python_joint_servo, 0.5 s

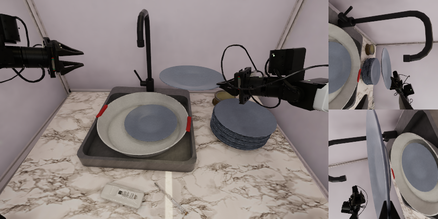R joints 17 84 64 -3 -30 82, 406 -195 272, 63 70 -34, -28 -21 -94, 3. L joints 1 92 85 -18 53 -63, 436 276 343, 56 -79 -25, 6 -26 96, 38. Camera -79 1 563, 77 -1 -64, 0 -100 2
right.servo_j([0.291, 1.474, 1.119, -0.049, -0.525, 1.433])
right.gripper.move(0.003)
left.servo_j([0.009, 1.604, 1.478, -0.321, 0.928, -1.106])
left.gripper.move(0.038)

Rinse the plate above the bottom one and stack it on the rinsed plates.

right.servo_j([-0.189, 1.147, 0.817, -0.108, -0.778, 1.271])
right.gripper.move(0.000)
left.servo_j([0.010, 1.599, 1.460, -0.417, 0.901, -1.104])
